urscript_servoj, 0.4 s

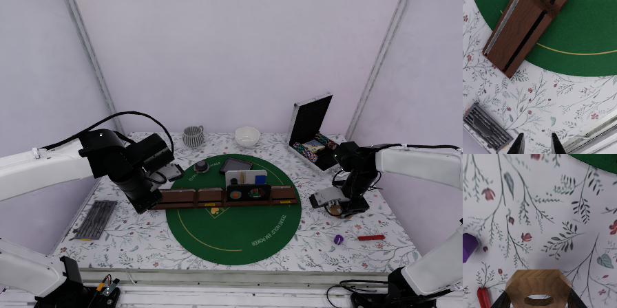R joints 13 88 56 -53 0 -84, 260 -340 61, 7 1 -100, 99 12 7, 48. L joints -50 78 70 -72 -15 0, 199 232 168, 31 3 -95, -71 -66 -25, 23. Camera -167 -1 655, 76 2 -65, 2 -100 0
servoj([0.2239, 1.5427, 0.9695, -0.9331, -0.0030, -1.4661]) # right
rq_move(125) # right
servoj([-0.8696, 1.3641, 1.2185, -1.2500, -0.2532, 0.0027]) # left
rq_move(194) # left

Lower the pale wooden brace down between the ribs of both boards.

servoj([0.3560, 1.5314, 1.0515, -0.9754, -0.1685, -1.1154]) # right
rq_move(155) # right
servoj([-1.0334, 1.4510, 1.2784, -1.2833, -0.3857, 0.0528]) # left
rq_move(196) # left
